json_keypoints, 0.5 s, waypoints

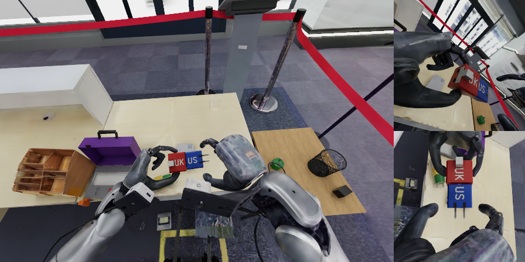R 377 -48 303, 38 52 -77, 88 7 48, 64, tips 72 71 134, 63 154 132, 38 110 68, 21 117 74, -1 120 70. L 389 35 266, 20 -96 -21, -88 -8 -47, 48, tips 54 -90 137, 45 -156 139, 17 -116 74, -1 -125 83, -22 -128 77. Camera 227 -33 638, 58 1 -82, -3 -100 -3
{"right": {"points": [331.5, -110.3, 394.8, 339.9, -51.1, 282.6, 413.5, -45.1, 322.8], "thumb": [72.4, 70.6, 133.6], "index": [62.9, 153.6, 132.2], "middle": [37.6, 110.3, 68.4], "ring": [20.7, 116.8, 74.2], "little": [-0.8, 120.1, 69.9]}, "left": {"points": [365.8, 149.4, 291.8, 359.8, 32.0, 250.2, 419.2, 37.2, 281.9], "thumb": [54.3, -89.5, 137.4], "index": [44.7, -155.6, 138.7], "middle": [16.9, -115.5, 74.4], "ring": [-0.7, -124.6, 83.5], "little": [-22.3, -128.0, 77.3]}}

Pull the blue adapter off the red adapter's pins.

{"right": {"points": [349.7, -93.1, 362.0, 353.5, -29.0, 251.5, 430.6, -22.4, 292.9], "thumb": [72.4, 70.8, 133.5], "index": [62.7, 152.9, 132.1]}, "left": {"points": [365.8, 149.4, 291.9, 365.2, 32.5, 253.2, 413.7, 36.7, 279.1], "thumb": [54.4, -89.0, 137.4], "index": [44.7, -155.8, 138.8], "middle": [16.9, -115.6, 74.3]}}
